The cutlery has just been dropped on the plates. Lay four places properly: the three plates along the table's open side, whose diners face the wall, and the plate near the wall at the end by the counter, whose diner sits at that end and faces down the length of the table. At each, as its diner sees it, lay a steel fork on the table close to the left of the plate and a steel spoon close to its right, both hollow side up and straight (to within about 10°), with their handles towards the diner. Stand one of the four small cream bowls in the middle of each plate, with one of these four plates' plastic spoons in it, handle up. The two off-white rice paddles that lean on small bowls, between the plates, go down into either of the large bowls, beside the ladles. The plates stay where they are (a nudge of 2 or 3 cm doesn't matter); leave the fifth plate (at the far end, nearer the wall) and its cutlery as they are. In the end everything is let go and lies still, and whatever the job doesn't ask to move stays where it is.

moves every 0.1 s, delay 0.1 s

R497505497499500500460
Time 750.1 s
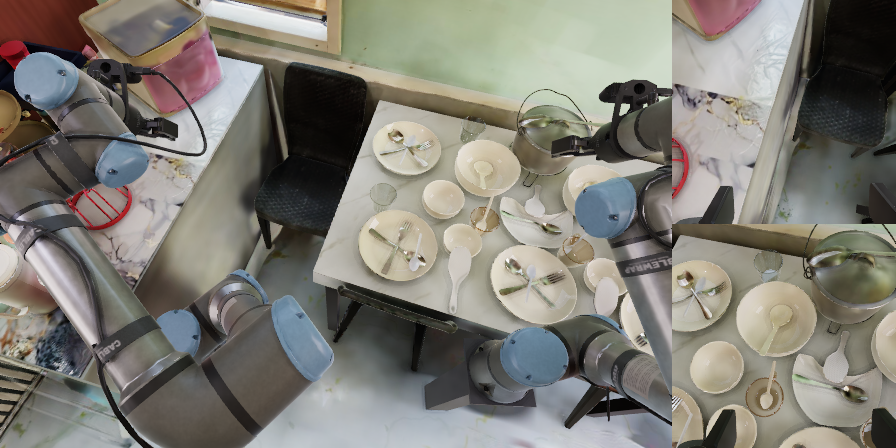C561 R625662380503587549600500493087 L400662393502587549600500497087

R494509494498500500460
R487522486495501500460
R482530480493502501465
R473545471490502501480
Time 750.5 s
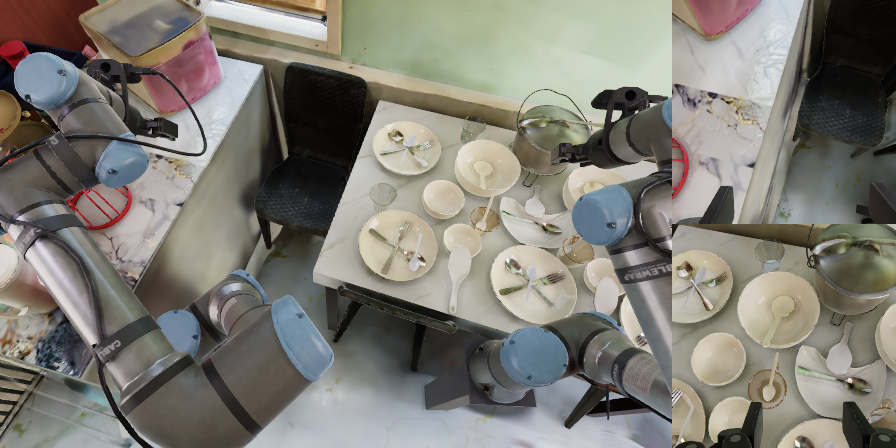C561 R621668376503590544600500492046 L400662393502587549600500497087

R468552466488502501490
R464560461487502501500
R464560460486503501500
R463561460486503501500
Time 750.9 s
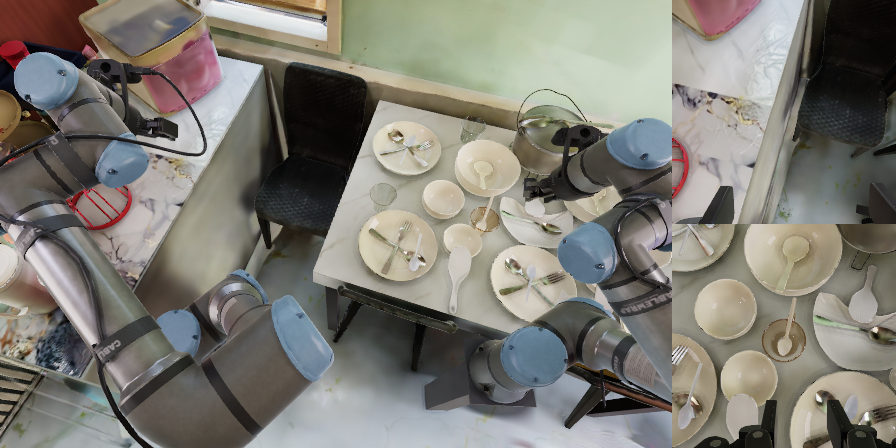C561 R609689364502595530599501489036 L400662393502587549600500497087

R463561460486503501500
R463561460487503502500
R463561459486503502500
R463559461486502502500
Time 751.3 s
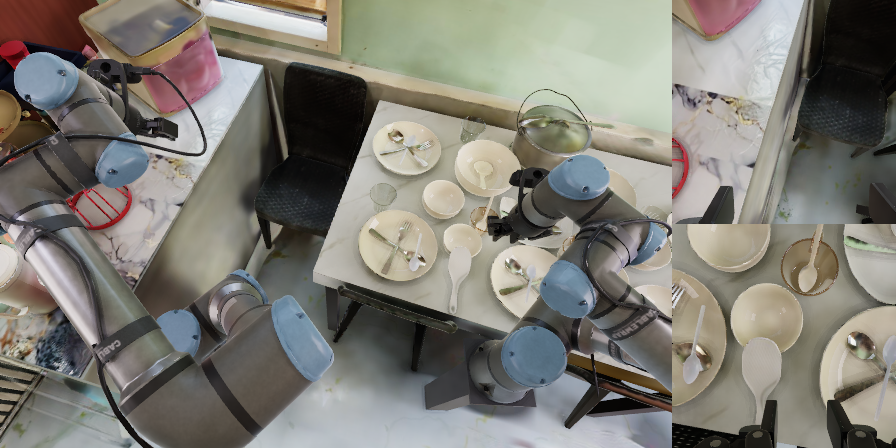C561 R596711349501599513599501485036 L400662393502587549600500497087

R464558462487502501500
R470548469489502501500
R475540473491502500500
R484525483494501501500
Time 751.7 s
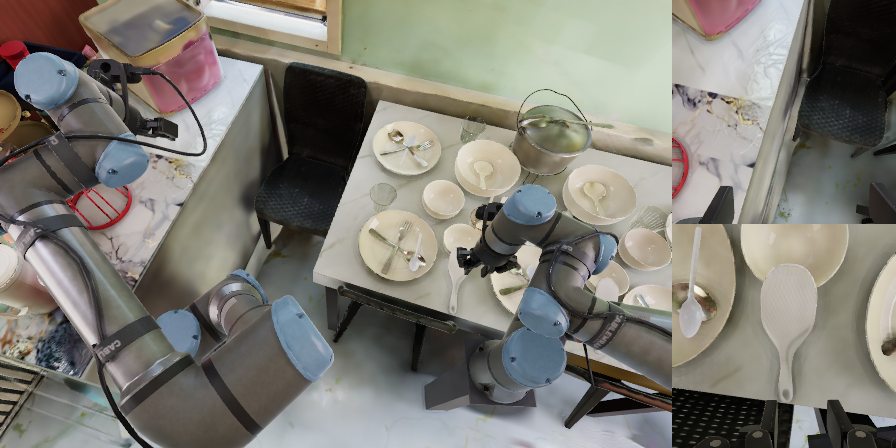C561 R584729338499600498598500483036 L400662393502587549600500497087

R489518488496501500500
R496507496
R498503498
hold
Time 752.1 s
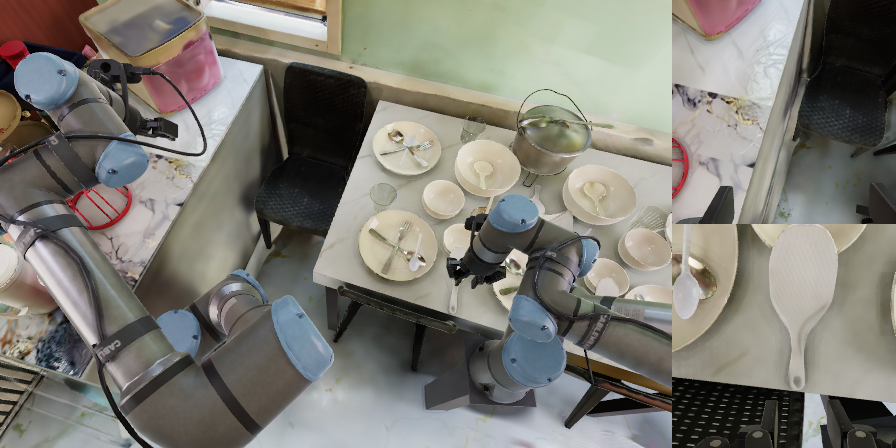C561 R581733335499600495598500482036 L400662393502587549600500497087

hold
R499505499
R499511499
R498527497
R498539497500501501500
R498553495
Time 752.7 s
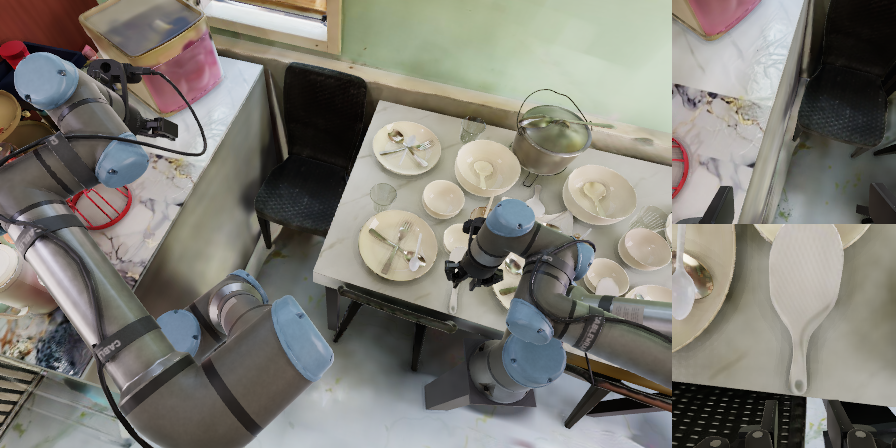C561 R581741334499600495598500482036 L400662393502587549600500497087

R498557496
R499550496
R500539497
R500524498
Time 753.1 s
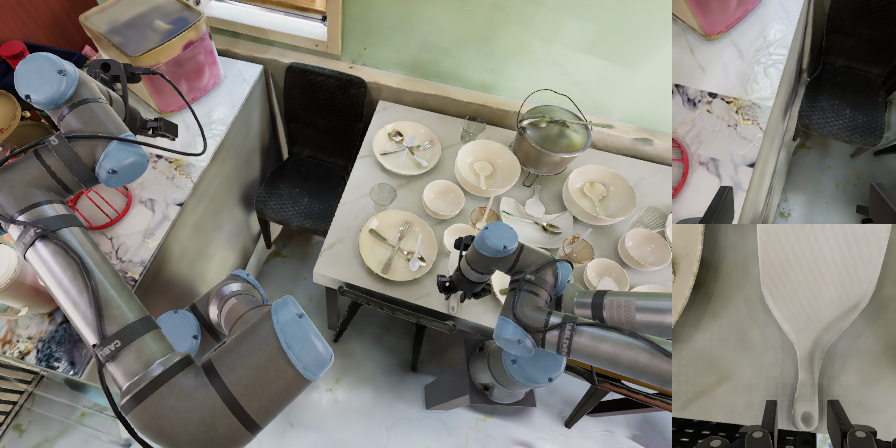C561 R580759333498600495598501481036 L400662393502587549600500497087

R500517499
R499507500500500500464
R500503500500500500464
R500500500500500500465
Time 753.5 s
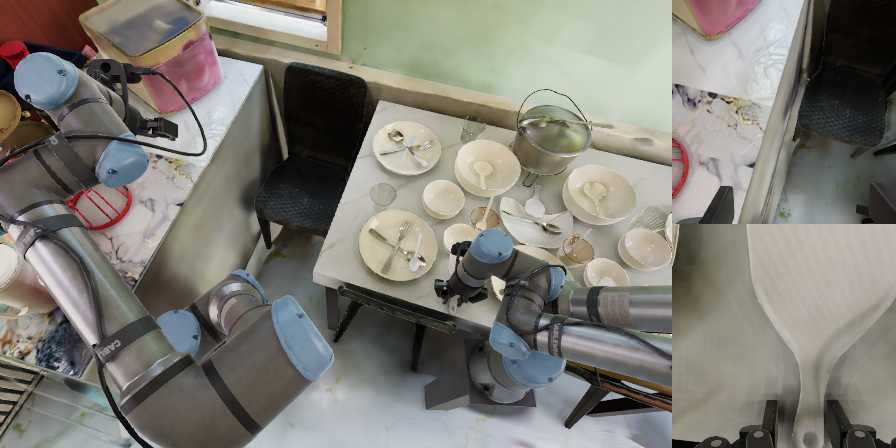C561 R580763333498600495598500481020 L400662393502587549600500497087

R500500500500500500481
R500500500500500500481
R500500500500500500481
R500496500
R500492500
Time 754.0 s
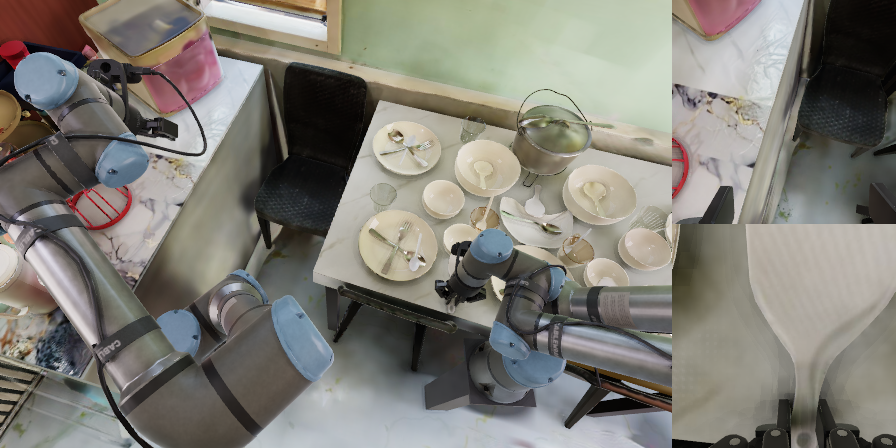C561 R581763333499600495598500481019 L400662393502587549600500497087

R500488500
R499487500
R499478500
R499470500
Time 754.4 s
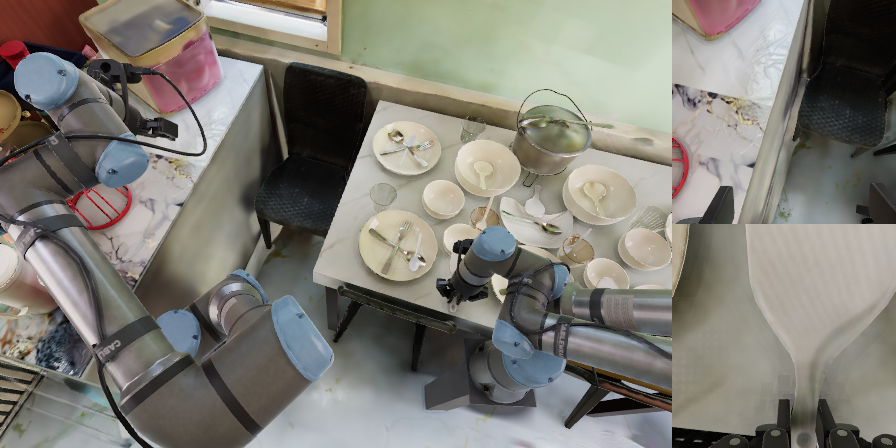C561 R581758333499600494598500481019 L400662393502587549600500497087

R501454505
R504445509
R512443526496498500490
R519449539492496500490
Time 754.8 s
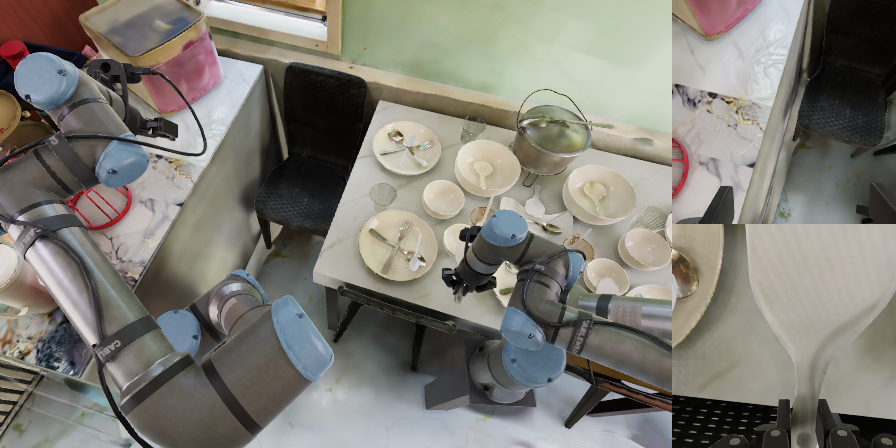C561 R582740336498600494598500482019 L400662393502587549600500497087

R528461557488495500490
R531468563487494501490
R535482570487494501490
R535488571487494501490
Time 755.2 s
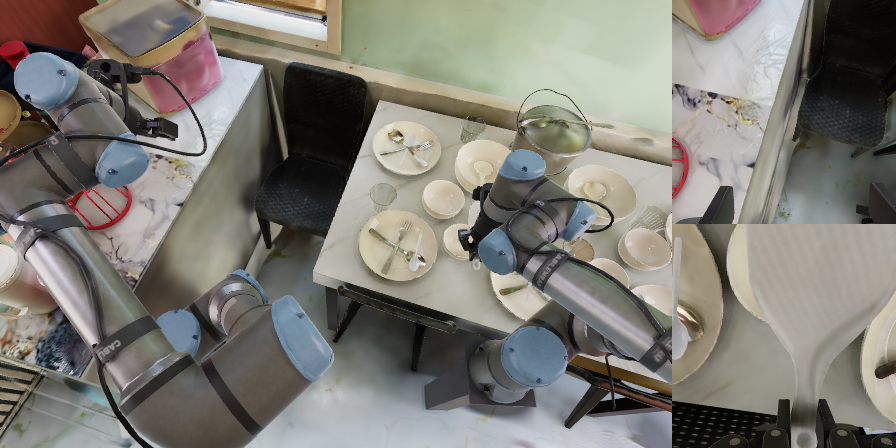C561 R593728357499598478599499489019 L400662393502587549600500497087

R536496572487494500490
R537498573487494500490
R537501573487493500490
R537501573487494500490
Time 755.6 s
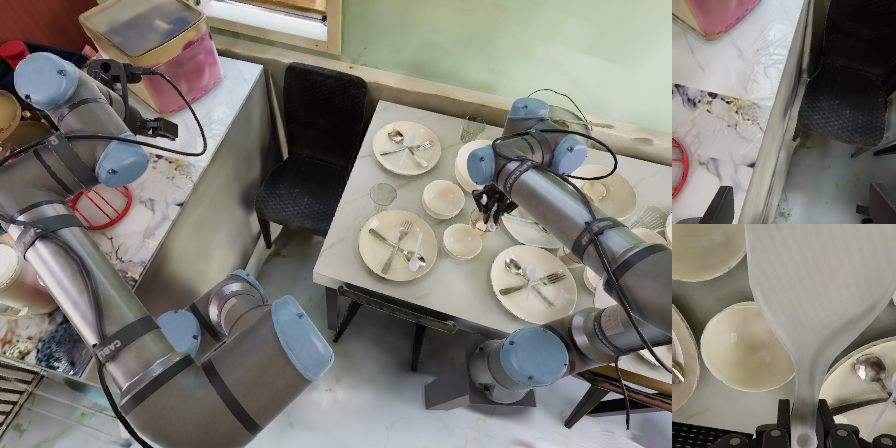C561 R607727383500593463600499497019 L400662393502587549600500497087

R536501570488494500490
R535500568488494501490
R530500556490495501490
R525501547492496500490
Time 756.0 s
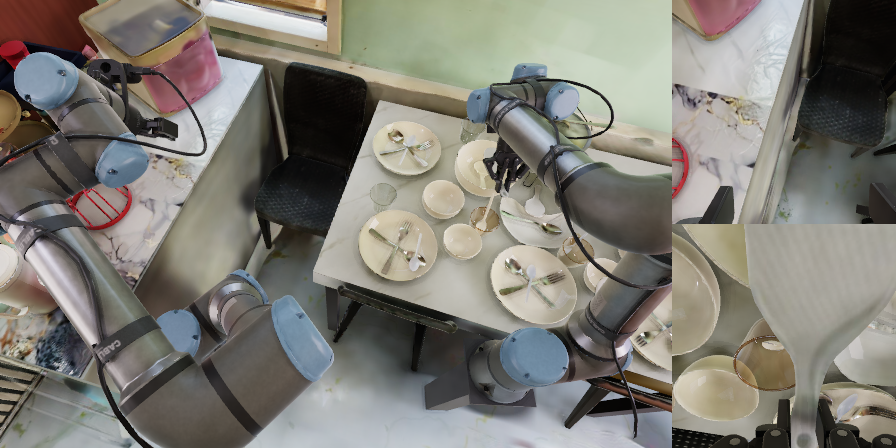C561 R619726407502586449600500504019 L400662393502587549600500497087

R516501529495498500490
R511501521496498500490
R505500508
R502501504
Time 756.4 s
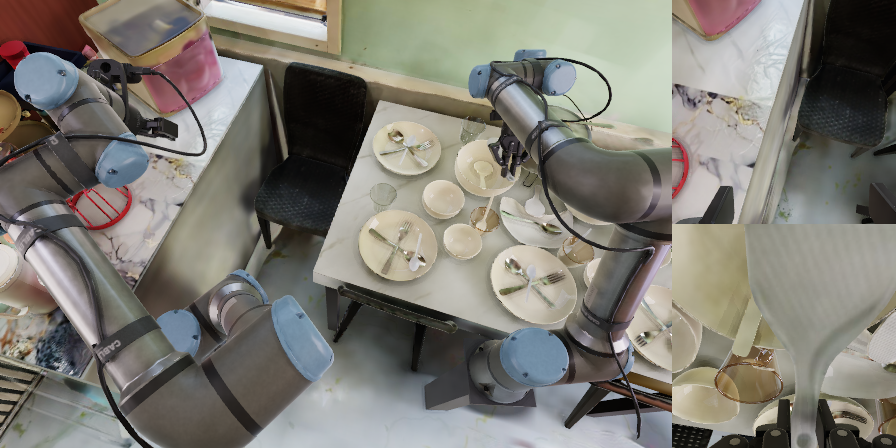C561 R624727416503583445600500507019 L400662393502587549600500497087

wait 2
R501502500498500499490
R501504500496499497490
R501508501488498493490
R500511501483497490490
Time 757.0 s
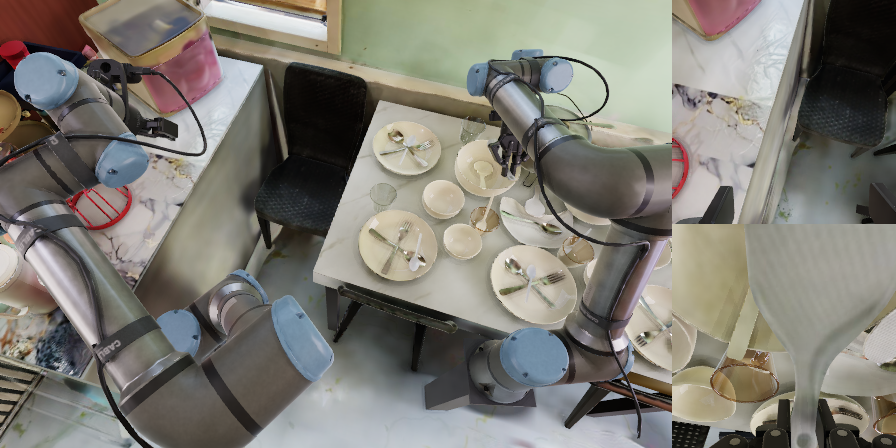C561 R625728415507580440600498508019 L400662393502587549600500497087

R501516502476496487490
R501517501475495486490
R501515502478496488490
R500511502483497491490
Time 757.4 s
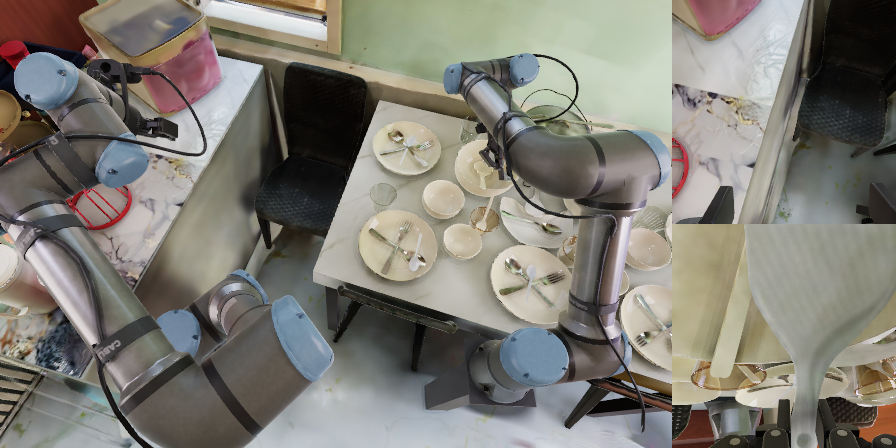C561 R625733416521557420598486516019 L400662393502587549600500497087

R500512501491498495490
R500515501496499498490
R500514500
R500512500
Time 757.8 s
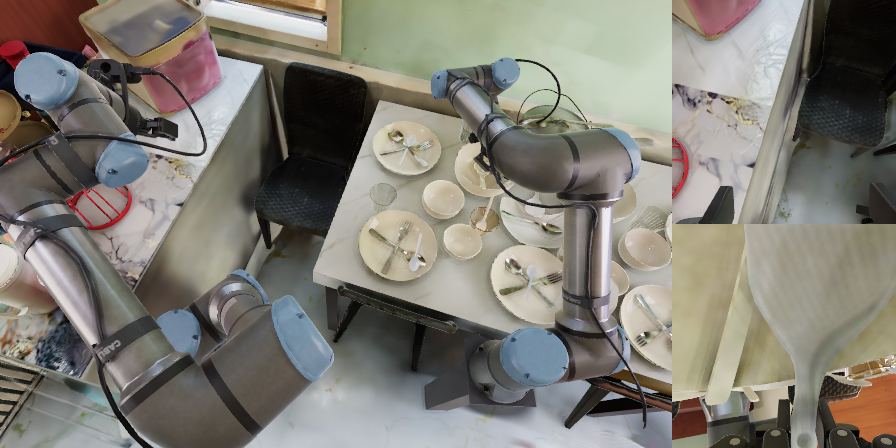C561 R625737416524550417597483518019 L400662393502587549600500497087

R500507500500500500514
R500504500500500500509
R500501500500500500509
hold
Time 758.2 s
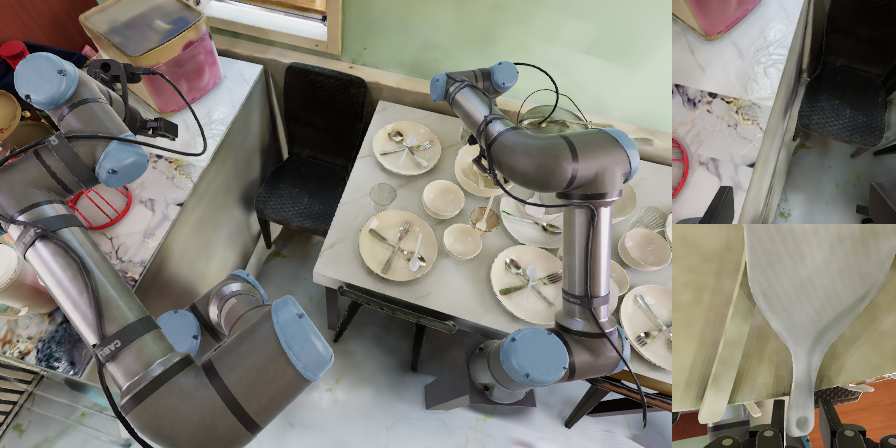C561 R625739416524550417597483518030 L400662393502587549600500497087

hold
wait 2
R500495500
R500489500
R500477500
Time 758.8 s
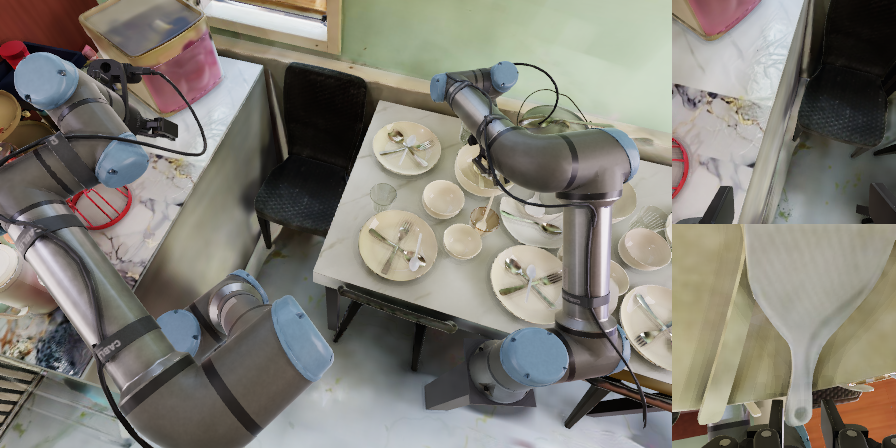C561 R625738416524549416597483518028 L400662393502587549600500497087

R500468501
R499472502503499501509
R498480502505498503508
R487487511511495506500
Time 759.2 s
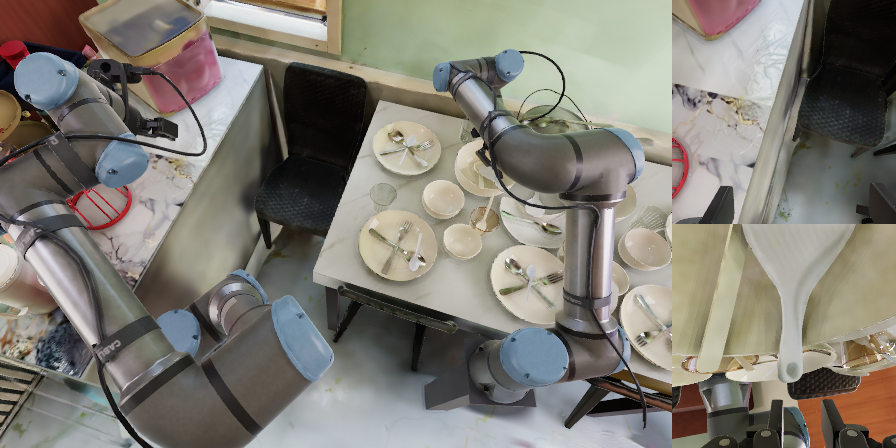C561 R625729416524552418597484519037 L400662393502587549600500497087

R475487519515493509495
R455492534520491511495
R444496541521491513495
R435499549524490514500
